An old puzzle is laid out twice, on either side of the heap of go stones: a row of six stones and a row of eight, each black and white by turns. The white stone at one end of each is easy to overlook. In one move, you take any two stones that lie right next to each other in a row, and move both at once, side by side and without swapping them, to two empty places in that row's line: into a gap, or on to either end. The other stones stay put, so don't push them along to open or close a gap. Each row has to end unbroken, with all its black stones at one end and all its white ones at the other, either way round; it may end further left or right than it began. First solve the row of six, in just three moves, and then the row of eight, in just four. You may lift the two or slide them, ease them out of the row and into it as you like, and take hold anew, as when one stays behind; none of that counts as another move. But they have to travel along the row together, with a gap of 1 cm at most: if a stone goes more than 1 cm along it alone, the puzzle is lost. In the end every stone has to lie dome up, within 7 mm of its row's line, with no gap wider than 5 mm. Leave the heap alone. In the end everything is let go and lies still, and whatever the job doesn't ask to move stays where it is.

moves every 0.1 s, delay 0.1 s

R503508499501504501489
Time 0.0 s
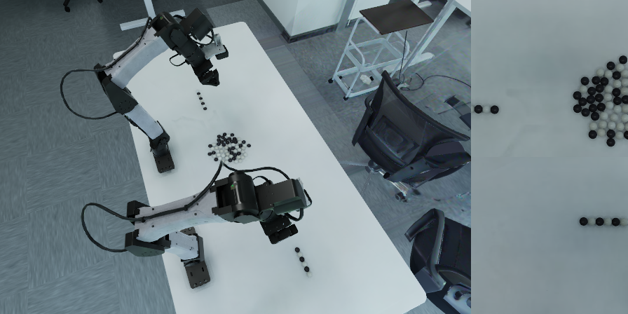C561 R529676303544588521539502408094 L480676432542589519538502407094

R506517498502508502489
R513527495504518504484
R520530492506527503489
R529533488508538503484
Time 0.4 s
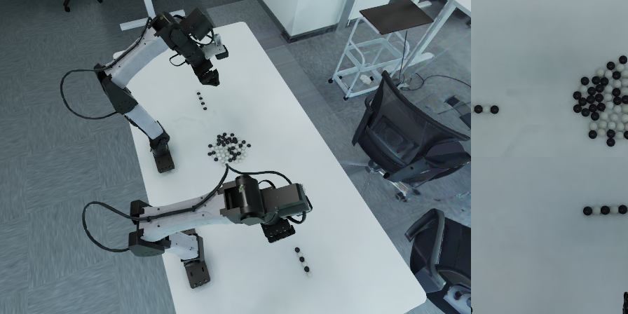C561 R529683303539590519531506405077 L480676432542589519538502407094

R536538486510546505489
R542544484511554507484
R546549482512559508489
R545551481512563508484
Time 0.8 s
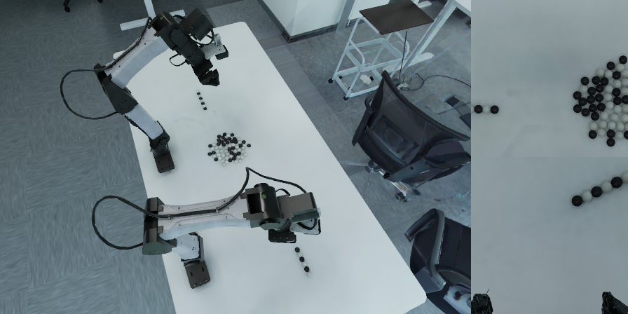C561 R538697300536593509488515402056 L480676432542589519538502407094

R545551480512565508489
R542551481512565508484
R539552481512564508489
R535546484510559507494
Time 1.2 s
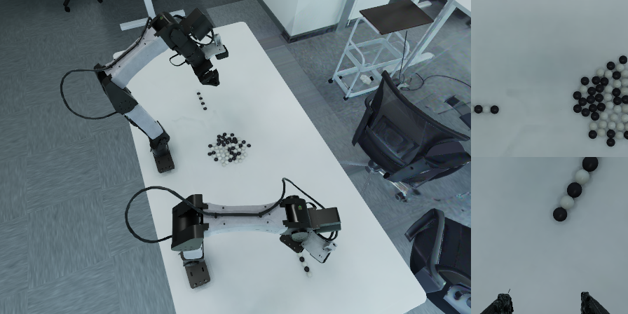C561 R551716296525597500432517429035 L480676432542589519538502407094

R534541486509555505500
R528535489507546503500
R522533492506538503500
R514528495505527501500
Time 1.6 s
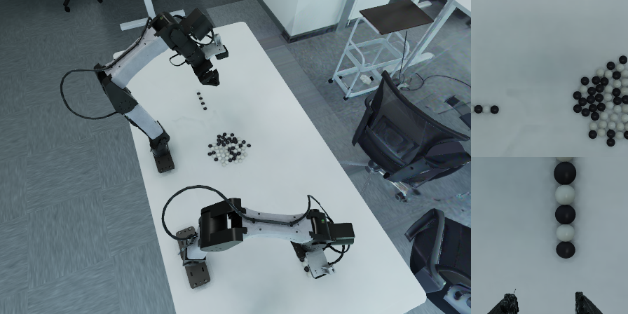C561 R559731292515599497405514472032 L480676432542589519538502407094

R510525498503518500500
R506515500502510499500
R500512500502506501500
R497509500502504503500
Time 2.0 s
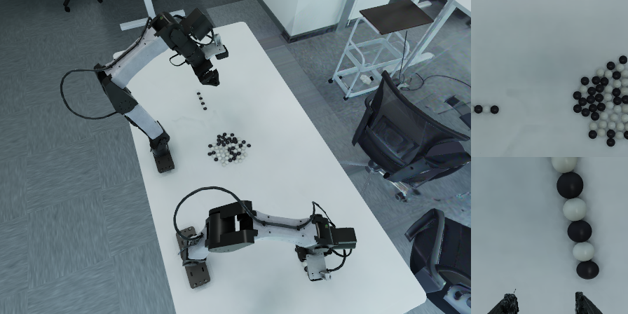C561 R563737291517599497402516489032 L480676432542589519538502407094

R496508500501503503500
R495508500501502504500
R495508500501502504500
R495508500501501504500
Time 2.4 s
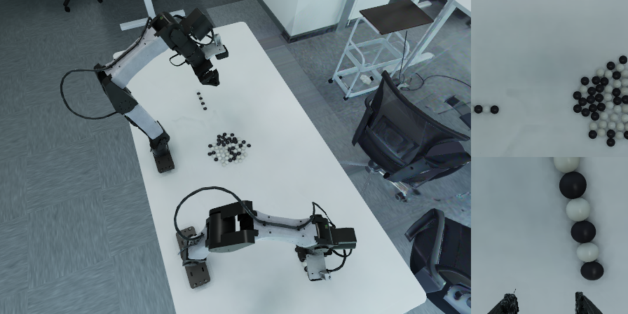C561 R564738291517599497402516490032 L480676432542589519538502407094

R496504500
R497501500
R498500500
R498500500
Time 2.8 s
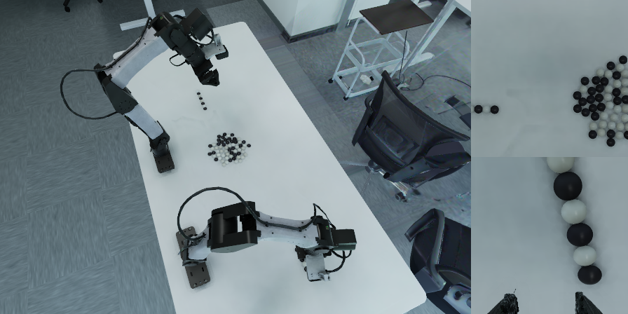C561 R563739291515599498401515491032 L480676432542589519538502407094

R498500500
R498500500
R498500500
R498500500
R498500500
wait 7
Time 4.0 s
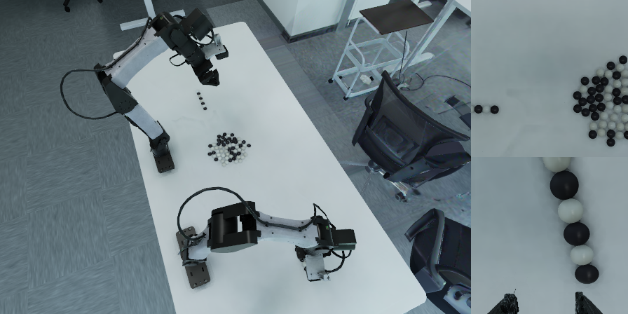C561 R563739291514599498401514491032 L480676432542589519538502407094

hold
R498507498500500502500
R496514495500500504500
R494518494500501505500
R493519494500500506500
R494516496500500504500
R495513499500499504500
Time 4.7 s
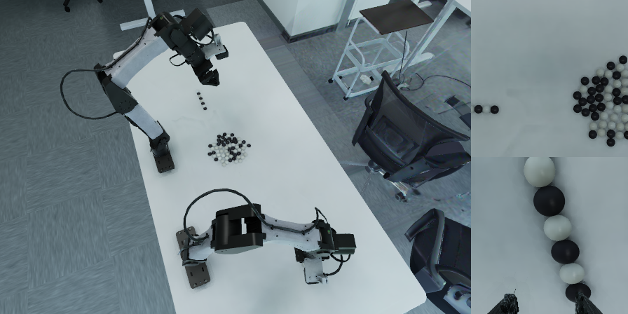C561 R562744289509600497401509493032 L480676432542589519538502407094

R496509500
R498506500
R499503500
R499502500
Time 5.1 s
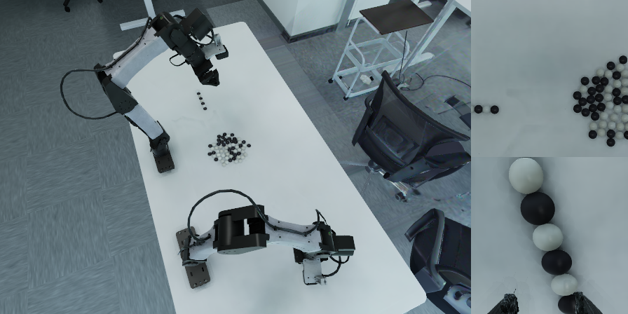C561 R561746288507600497400507494032 L480676432542589519538502407094

R499502500
R499502500
R499502500
hold
hold
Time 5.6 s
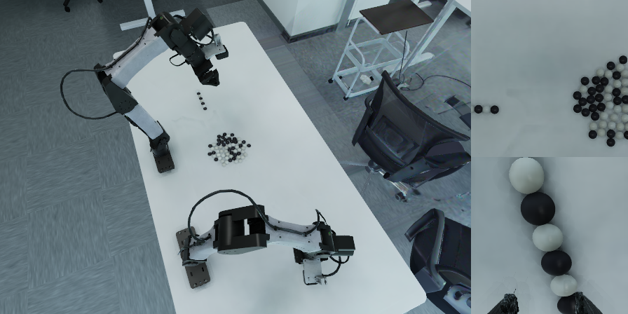C561 R561746288507600497400506492032 L480676432542589519538502407094

hold
R498505500500500501500
R497510499500500502500
R497513499500500503500
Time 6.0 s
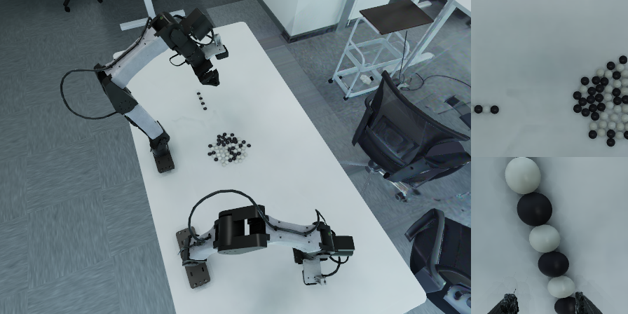C561 R560747288506600498400505492032 L480676432542589519538502407094

R498514499500500503500
R500511499500500502500
R500508500500500502500
R501505500
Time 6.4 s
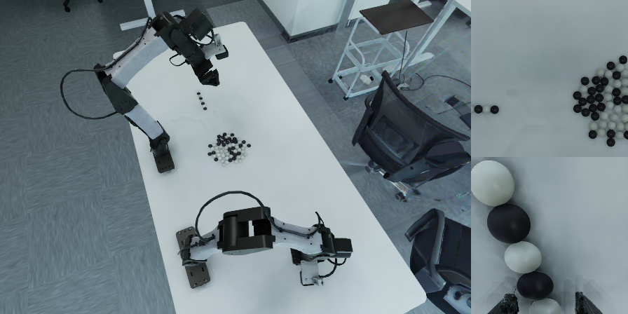C561 R558752288500600498400500492032 L480676432542589519538502407094

R502504500
R502503500
R502503500
R502503500
R502503500
R502503500
R502503500
R502503500
R502503500
R502503500
R502503500
R502503500
R502502500
R502502500
R505492500500500497500
R509482500500500494500
R511472500500500490500
R514463500500500487500
R514464501500500488500
R512465502500500489500
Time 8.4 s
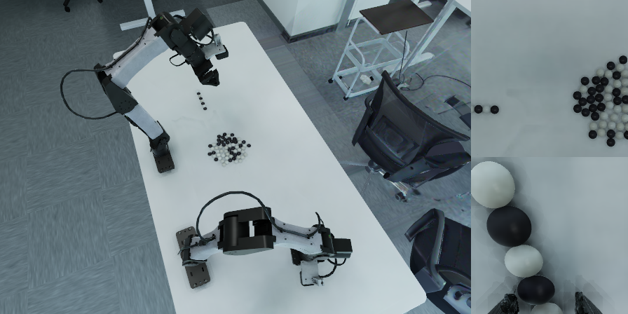C561 R558751288502600498400501492032 L480676432542589519538502407094

R509474502500500492500
R507481503500500494500
R506483503500500495500
R505486502500500496500
R505486502500501496500
R505486502500501496500
R505485502500500496500
R505485502500500496500
R505485502500500496500
R505486501500501496500
R505486501500501496500
R505486501500501497500
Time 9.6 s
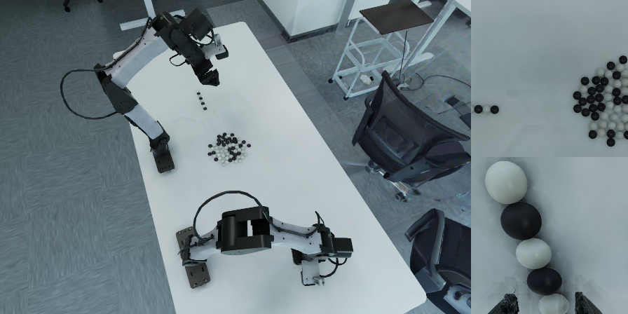C561 R559750288504600498400503492032 L480676432542589519538502407094

R505488500500501497500
R503491500
R501495500
R500498500
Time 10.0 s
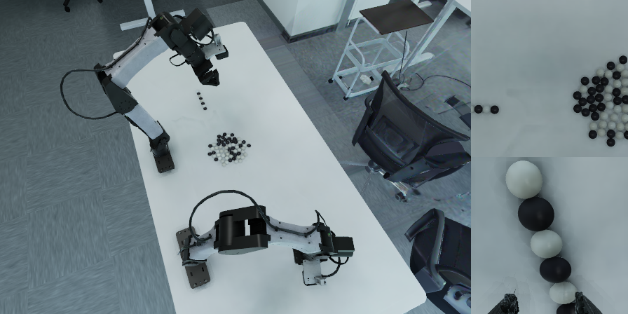C561 R561747288507600498400507493032 L480676432542589519538502407094

hold
hold
R497501500
R497501500
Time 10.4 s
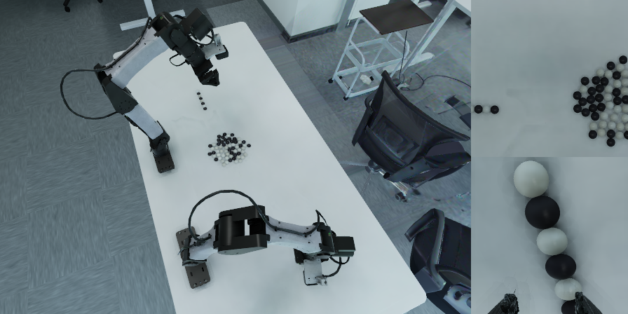C561 R561746288507600498401507493032 L480676432542589519538502407094

R498501500
hold
hold
hold
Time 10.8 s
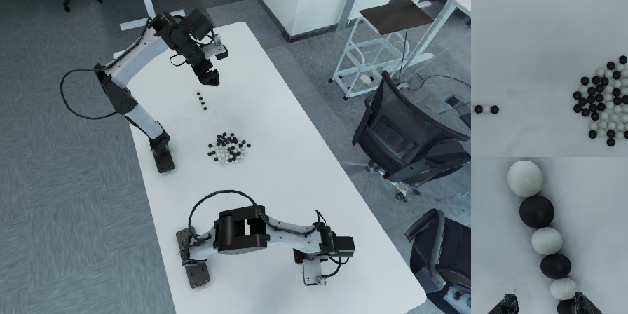C561 R560746288506600498400506493032 L480676432542589519538502407094

R498505500500499502500
R497509500500499503500
R496513500500499504500
R495517500500500505500
R494519499500500506500
R493522499500500507500
R493522500500499507500
R493521500500499507500
R494518500500499505500
R495516500500500505500
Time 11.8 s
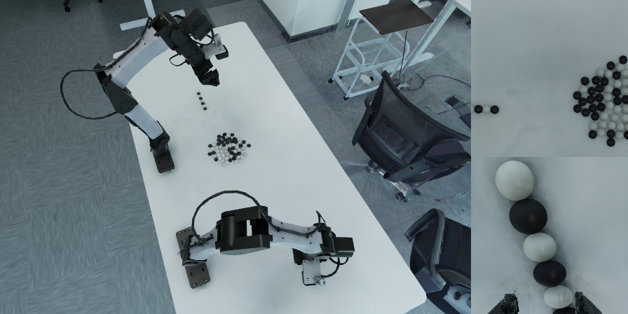C561 R560748288504600498400504493032 L480676432542589519538502407094

R495516500500499505500
R495516500500499505500
R494516500500499505500
R494513500500500504500
R496507500
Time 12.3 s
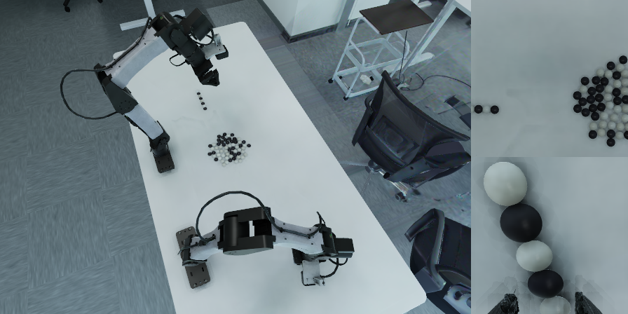C561 R559751288501600498400501493032 L480676432542589519538502407094

R498503500
R498503500
R498503500
R498502500
R498502500
R499502500
R498502500
R499502500
R499502500
R499502500
hold
R499501500
R499501500
R498502499
R498503500
R498503500
R498503500
R498503499
R498503499
R498503500
R498503500
R498503500
R498503500
R498503500
R498503500
R498503500
R498503499
R498503500
R499502500
R500501499500500499500
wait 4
R500501500500500499480
R500500500500500499480
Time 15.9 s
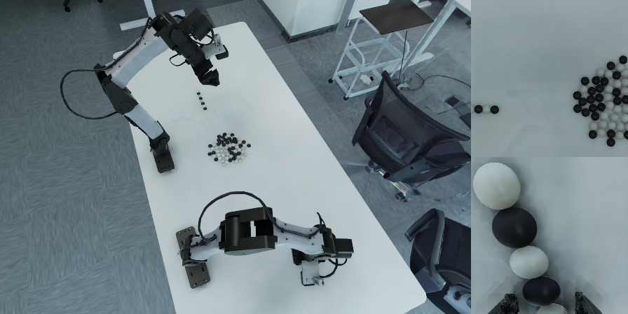C561 R559752288501600498400501493027 L480676432542589519538502407094

R497500499500500501490
R497500500
R499494500500500499500
R501488500500500497500
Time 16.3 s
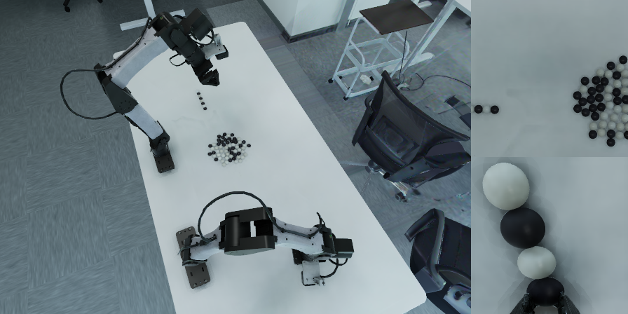C561 R560752288502600498400502493015 L480676432542589519538502407094

R504477501500500494500
R508467502500500491500
R512460502500500488500
R515454503500500486500
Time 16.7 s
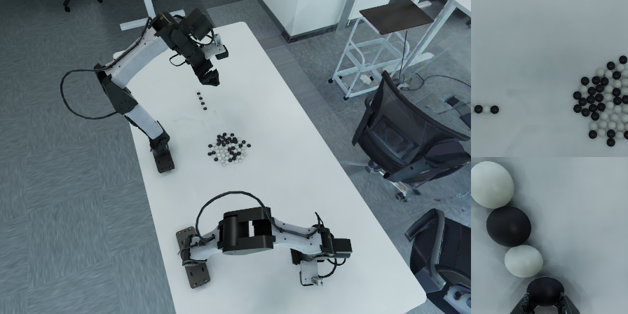C561 R558751288502600498400502493015 L480676432542589519538502407094

R515459503500500488500
R513468502500500490500
R510476502500500493500
R510477503500500493500
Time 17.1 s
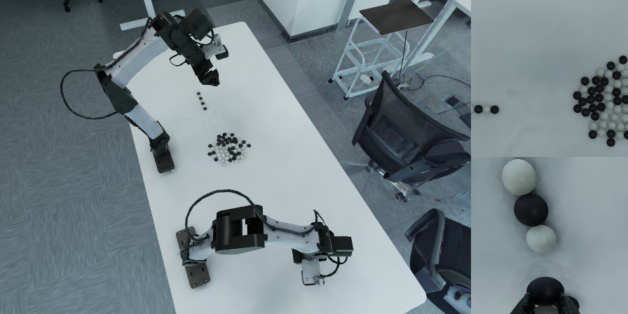C561 R560746288508600498401507493015 L480676432542589519538502407094

R510477503500500493500
R510477502500500493500
R510479502500500494500
R508483502500500495500
